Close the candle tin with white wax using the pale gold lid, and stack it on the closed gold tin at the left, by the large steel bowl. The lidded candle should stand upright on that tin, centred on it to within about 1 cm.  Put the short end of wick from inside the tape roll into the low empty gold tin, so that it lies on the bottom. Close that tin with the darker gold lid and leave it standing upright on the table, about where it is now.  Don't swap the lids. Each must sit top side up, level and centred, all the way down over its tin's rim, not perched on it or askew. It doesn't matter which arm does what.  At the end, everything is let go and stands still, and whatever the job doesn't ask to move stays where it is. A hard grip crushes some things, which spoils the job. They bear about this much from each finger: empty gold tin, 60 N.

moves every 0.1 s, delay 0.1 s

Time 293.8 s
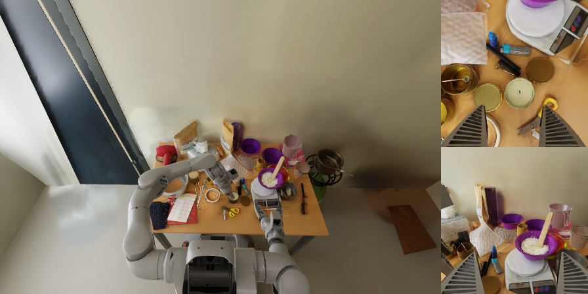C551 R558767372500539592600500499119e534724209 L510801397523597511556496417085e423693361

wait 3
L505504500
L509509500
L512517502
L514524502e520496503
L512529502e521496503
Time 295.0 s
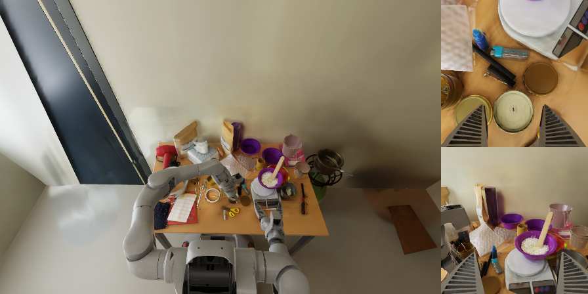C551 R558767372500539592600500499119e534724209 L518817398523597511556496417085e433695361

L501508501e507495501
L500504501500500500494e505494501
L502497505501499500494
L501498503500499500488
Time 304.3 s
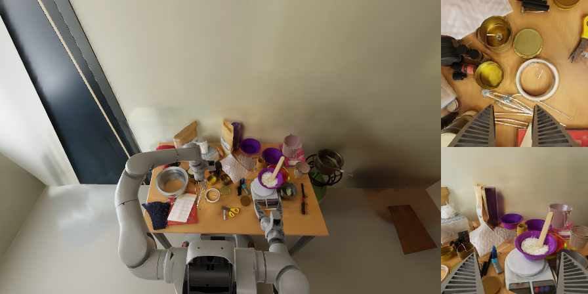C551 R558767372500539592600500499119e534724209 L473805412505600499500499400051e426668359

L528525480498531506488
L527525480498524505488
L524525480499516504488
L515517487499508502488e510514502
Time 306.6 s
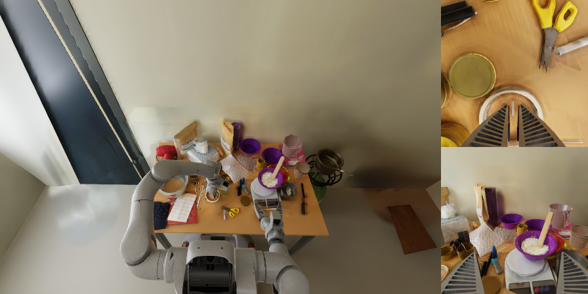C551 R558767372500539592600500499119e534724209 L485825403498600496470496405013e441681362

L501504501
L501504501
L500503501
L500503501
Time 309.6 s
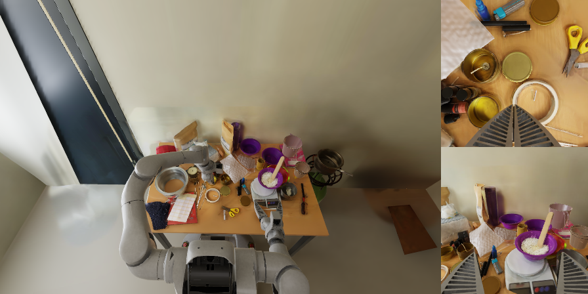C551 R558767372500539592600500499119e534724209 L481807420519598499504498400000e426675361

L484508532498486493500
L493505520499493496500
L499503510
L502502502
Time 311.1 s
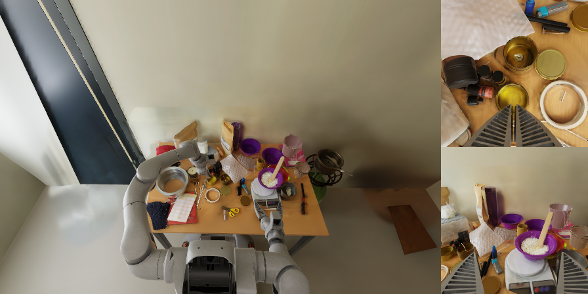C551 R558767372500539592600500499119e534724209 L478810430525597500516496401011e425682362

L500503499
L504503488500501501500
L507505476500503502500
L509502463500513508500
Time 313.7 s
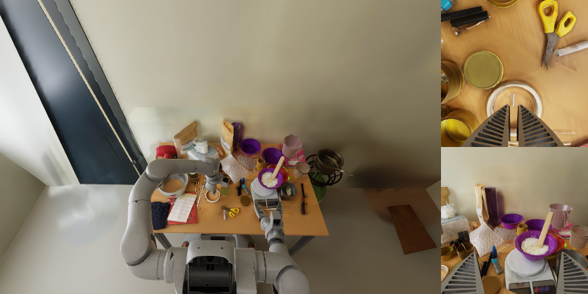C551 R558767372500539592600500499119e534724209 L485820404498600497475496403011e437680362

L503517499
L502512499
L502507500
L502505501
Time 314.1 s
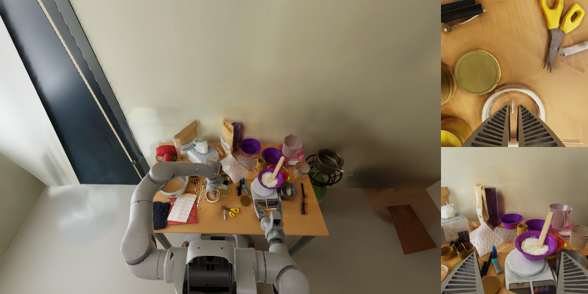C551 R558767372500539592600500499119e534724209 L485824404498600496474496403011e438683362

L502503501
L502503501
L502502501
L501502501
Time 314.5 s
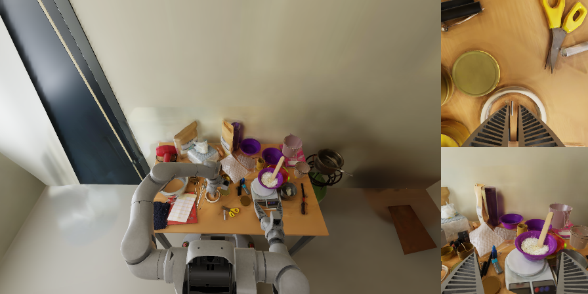C551 R558767372500539592600500499119e534724209 L485825404498600496474496403011e439684362

hold
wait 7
L501501501501500500495
L501501501501500500495
L501501500500500500495
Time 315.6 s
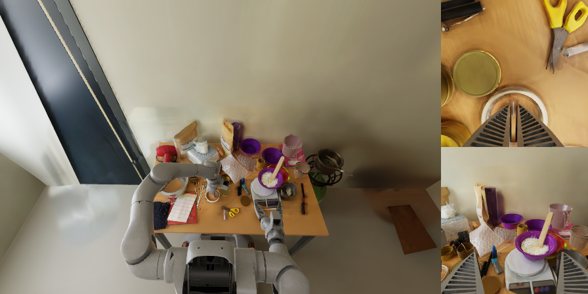C551 R558767372500539592600500499119e534724209 L485825404498600497474496404003e439685362

L500499501
hold
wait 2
L500491500
L500483500
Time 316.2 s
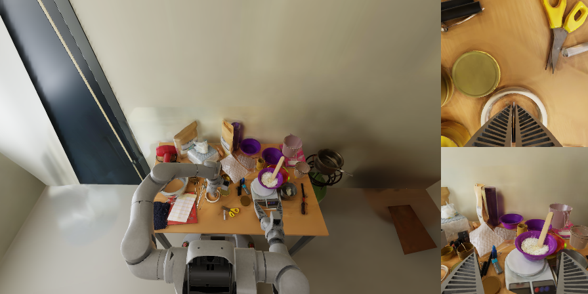C551 R558767372500539592600500499119e534724209 L485825404498600497474496404001e438683362

L500470502500498498500
L500461503500496497500
L497466509500493496500
L495475513500491495500
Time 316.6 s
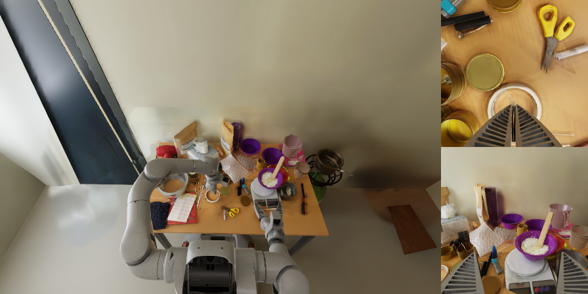C551 R558767372500539592600500499119e534724209 L486813405502600497478497402001e433677362

L491484519499488493500
L490489525499486492500
L488496535499482490500
L487501540499479487500e477522498
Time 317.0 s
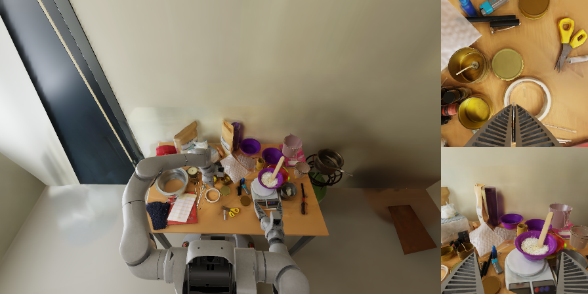C551 R558767372500539592600500499119e534724209 L482807415514599497497498400001e426677361

L485505538500482489500e484523499
L482509532499487493500
L491505521499493496500
L498502510
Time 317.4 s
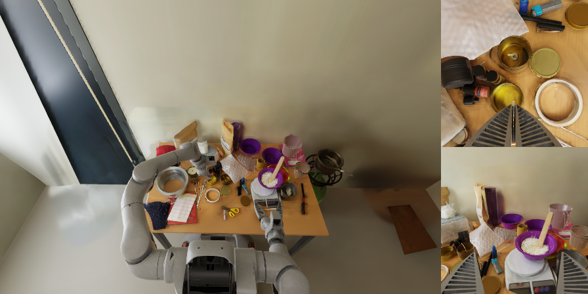C551 R558767372500539592600500499119e534724209 L476809429525597501517497401001e422682361

L503501502
L503500501
L502500500
hold
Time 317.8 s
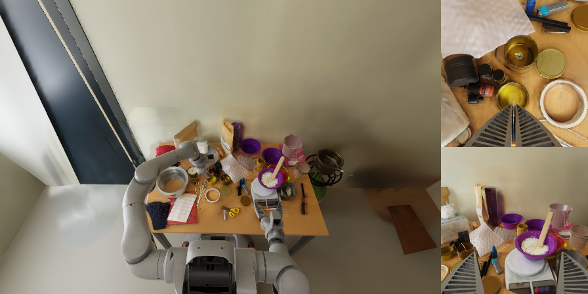C551 R558767372500539592600500499119e534724209 L477809430525597501517496402001e424684361

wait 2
L503506501
L505512502
L508523501
L509530502
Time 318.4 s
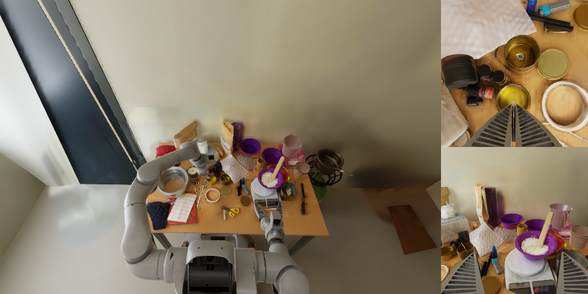C551 R558767372500539592600500499119e534724209 L478813431526597500517496402001e427687362

L508527501
L507522500
L505513500
L503507499
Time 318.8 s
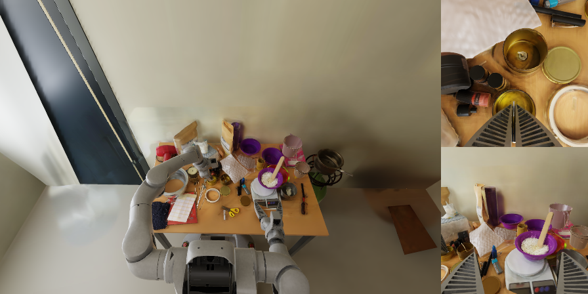C551 R558767372500539592600500499119e534724209 L481822431526597500517496401001e432693362

L501502499500501500508
L500501500500501500508
L500500500500500500507
hold
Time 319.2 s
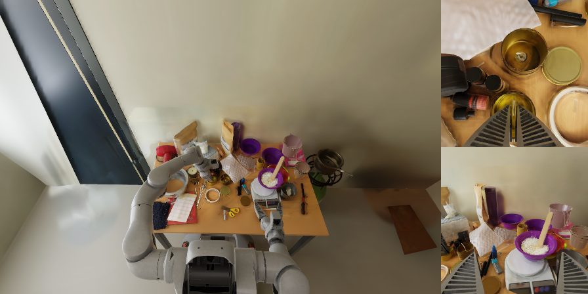C551 R558767372500539592600500499119e534724209 L481822431526597500516496401008e433693362

hold
hold
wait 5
L498492500
L495483499
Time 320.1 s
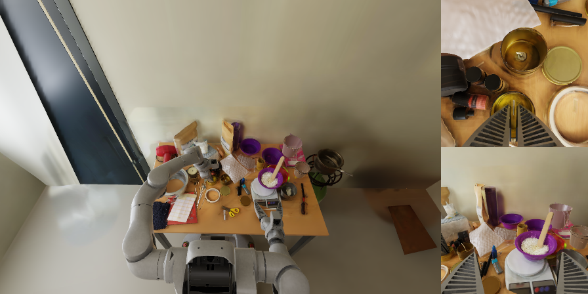C551 R558767372500539592600500499119e534724209 L481822430526597500516496401008e431691362

L491464500
L488449500
L495457498
L503471495
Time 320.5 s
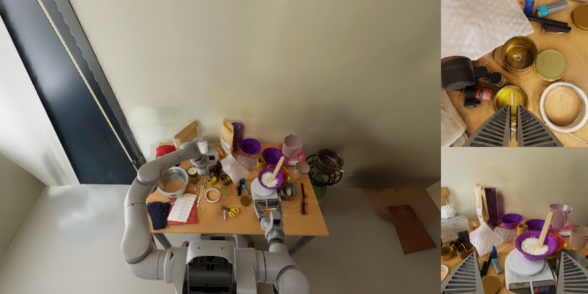C551 R558767372500539592600500499119e534724209 L478806428525597500516496401008e424683361

L521483485500501500540
L534488478500501500540
L551493468500503500540e505504501
L560497462500504500535e513510502
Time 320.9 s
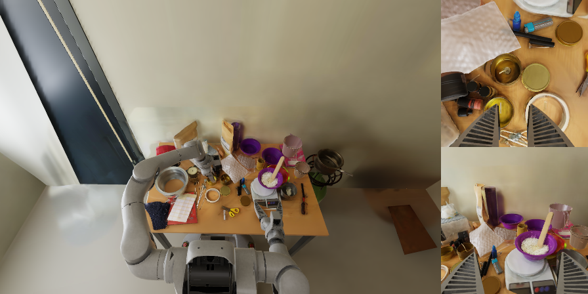C551 R558767372500539592600500499119e534724209 L491801421526597500515496401056e424680361

L562506455499504501524
L565505454499504500509
L566503455500505500500
L564504455499505500500
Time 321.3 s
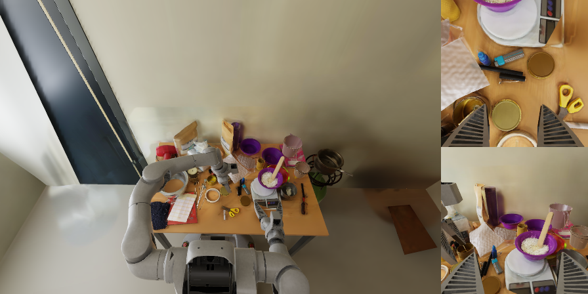C551 R558767372500539592600500499119e534724209 L516802405525597500510497401079e433684362

L548509466499503500500
L532514479
L517518489
L511518494
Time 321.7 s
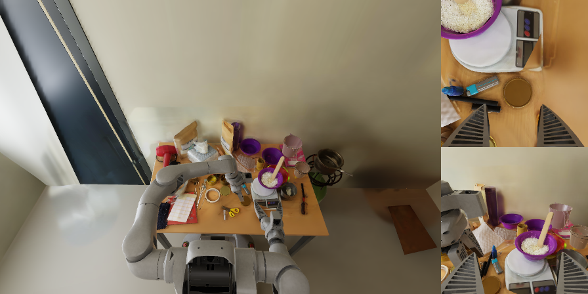C551 R558767372500539592600500499119e534724209 L530807395525597498508496400079e444689361

L507515499
L506510501e509499499
L504505501e506497499
L505498504
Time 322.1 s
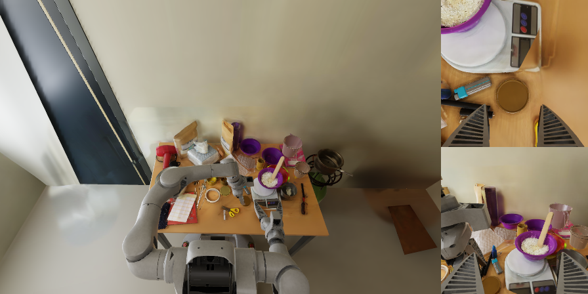C551 R558767372500539592600500499119e534724209 L531812394524597498508496400079e446691361

L504497503
L504497502
L503498502
L503498502
L502498502
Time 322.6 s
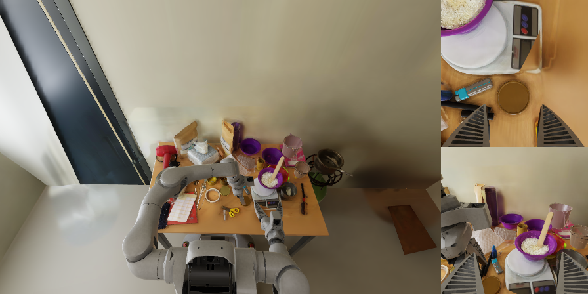C551 R558767372500539592600500499119e534724209 L531811395525597498508496400079e447690361

L501499501
hold
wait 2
L503506500
L505512500
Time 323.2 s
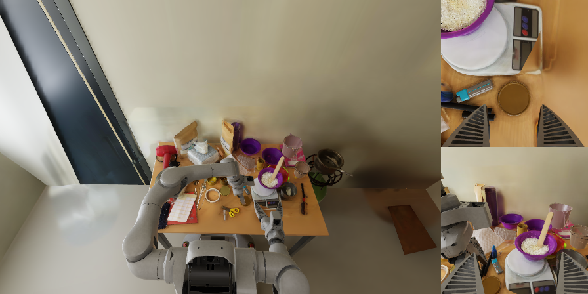C551 R558767372500539592600500499119e534724209 L532811395526597499508496400079e448691360

L507523498
L509530498
L508528496
L506522495
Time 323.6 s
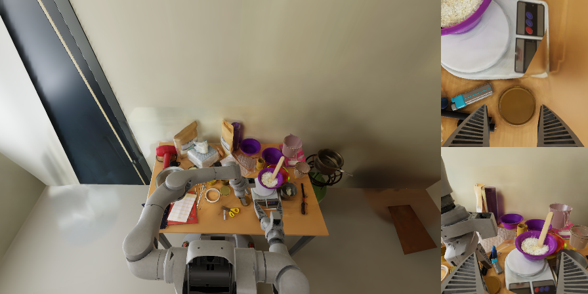C551 R558767372500539592600500499119e534724209 L536821396525597499508497400079e453695359

L503514496
L502508496
L500505497499500500495
L499503497499500500495
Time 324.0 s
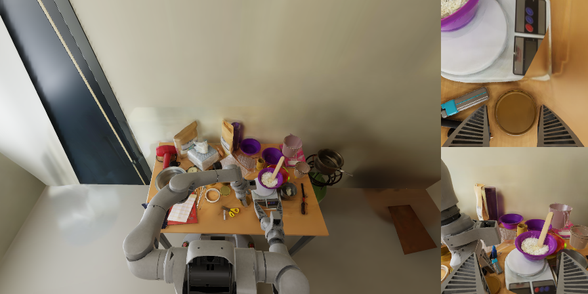C551 R558767372500539592600500499119e534724209 L537824396526597499508496400077e455697358

L499502498500500500492
L499502498500500501492
L499502498499500501492
L498502498499500501492
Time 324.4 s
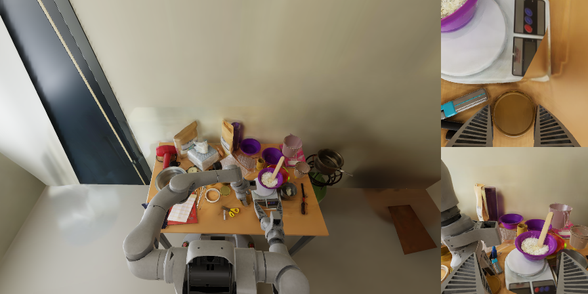C551 R558767372500539592600500499119e534724209 L537824396526597498508496400067e455697358

L497502499500500500495
L497502499500500500495
L498502499500500500506
L499502499
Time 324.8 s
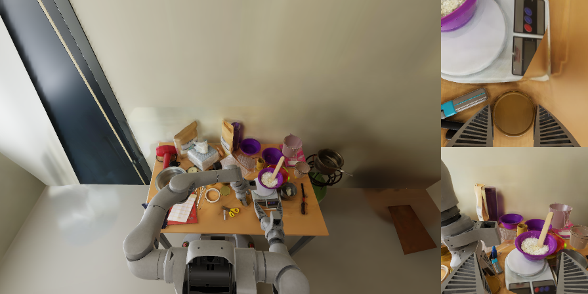C551 R558767372500539592600500499119e534724209 L537824396526597498507496400066e455697358

L499502499
L499502499
L499502499
L499502499
L499502499
L499502499
L499493499
L499484499
L497469501
L494460503
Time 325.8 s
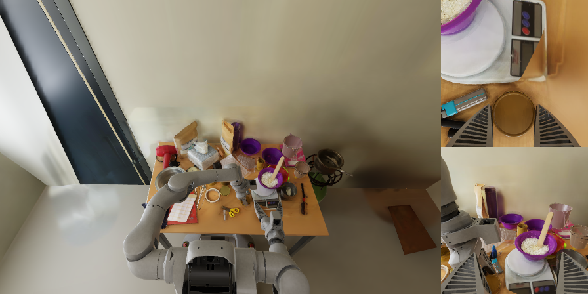C551 R558767372500539592600500499119e534724209 L536816395526596498507496400066e452694359

L484467509501498501500
L476477513501496501500
L461488521501487499500
L450495527501479498500
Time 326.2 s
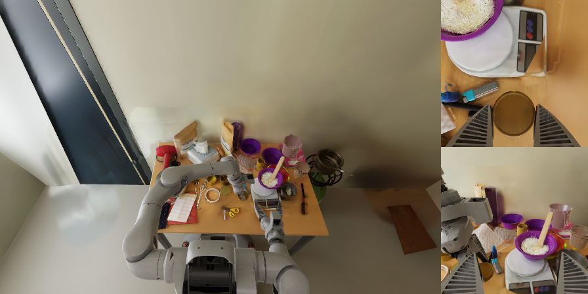C551 R558767372500539592600500499119e534724209 L530806401528596502515498401066e442692361

L439504525500473498500
L439507522500470498500
L437512519499470499500e453533487
L438515515498471499500e459528485
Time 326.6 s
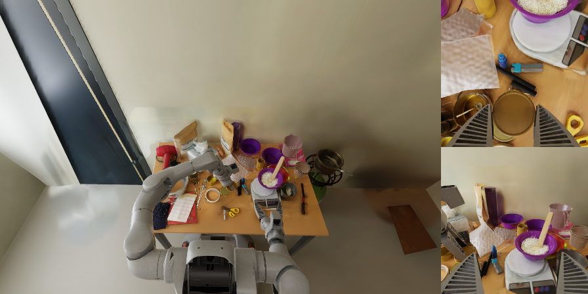C551 R558767372500539592600500499119e534724209 L505806414528595517558497418066e420702358

L438509525500474498500
L438511525500479498500
L448513521500489499500
L458514518500496500500e483483497
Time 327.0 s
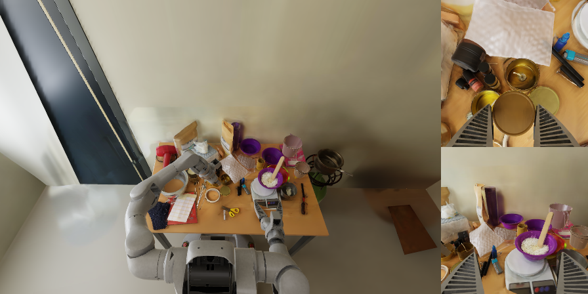C551 R558767372500539592600500499119e534724209 L486810423526594523575496434066e409706354

L474509512e491480502
L484496516
L495496508
L497499503
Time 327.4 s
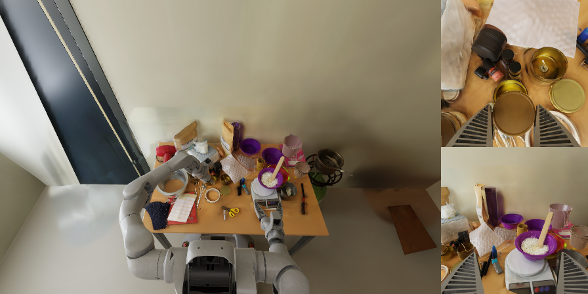C551 R558767372500539592600500499119e534724209 L478812426525594523576496435066e405702354

L499499502
L499499502
L499498502
L500498501
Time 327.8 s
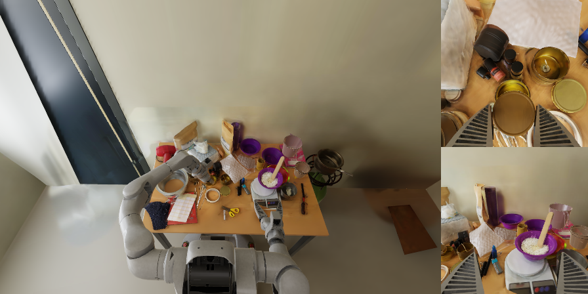C551 R558767372500539592600500499119e534724209 L478812427525594524576496435066e406702354

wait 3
L503501504
L507503508
L509505510
L509505510e516489509
L506504506e512488507
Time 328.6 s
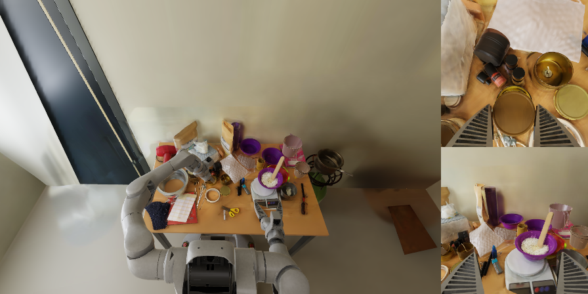C551 R558767372500539592600500499119e534724209 L480816429524594523576497435066e409701356

L506496508
L504498502
L503500499
hold
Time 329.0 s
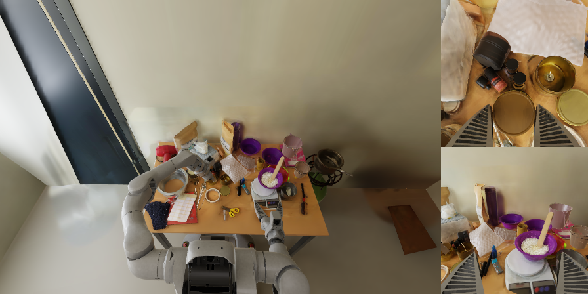C551 R558767372500539592600500499119e534724209 L481815431525594524576497435066e411699357

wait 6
L501502500
L501503500
L500503501
L500503501
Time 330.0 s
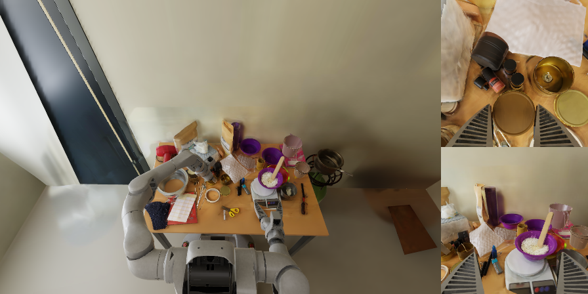C551 R558767372500539592600500499119e534724209 L482815431525594523576496435066e412698357

L499503501e504493503
L499503501e505492503
L499497505
L500499504
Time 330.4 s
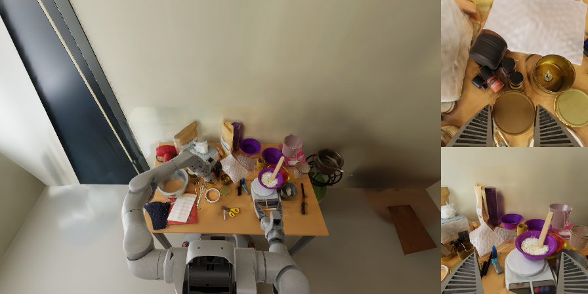C551 R558767372500539592600500499119e534724209 L482816431525594524576496435066e413697358

L502500502
L501501502
L500501502
L499502503
